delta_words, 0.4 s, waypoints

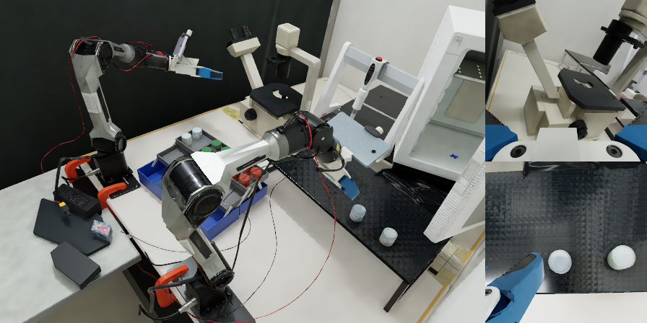R 302 628 624, 52 78 34, 55 -1 -83, 56. L -41 631 1173, 97 16 18, 23 -42 -88, 59. Camera 849, 4 67 74, 100 -7 0

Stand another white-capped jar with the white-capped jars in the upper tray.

R right 93 down 3 near 118 tipaway 1 cw 18 tipright 3 open 3 L right 0 tipaway 0 open 1
